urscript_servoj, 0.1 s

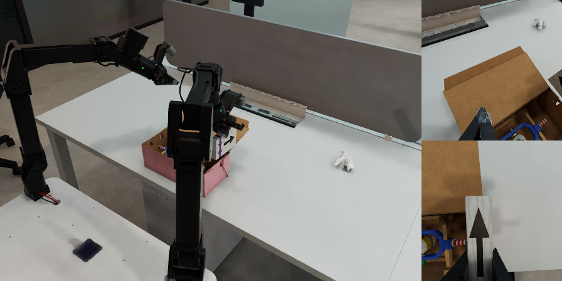R joints 28 104 100 -65 13 31, 382 -138 191, 40 -3 -92, -8 -100 0, 20. L joints -23 93 87 -28 11 1, 432 86 277, 66 -50 -56, -54 -83 11, 0. Camera -411 -663 833, 67 48 -57, 58 -81 0
servoj([0.4910, 1.8066, 1.7419, -1.1368, 0.2251, 0.5343]) # right
rq_move(196) # right
servoj([-0.4006, 1.6316, 1.5103, -0.4905, 0.1995, 0.0235]) # left
rq_move(255) # left

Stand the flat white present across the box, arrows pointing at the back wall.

servoj([0.5844, 1.7845, 1.7091, -1.1505, 0.2321, 0.5695]) # right
rq_move(227) # right
servoj([-0.3226, 1.6575, 1.4676, -0.3672, 0.3628, 0.1178]) # left
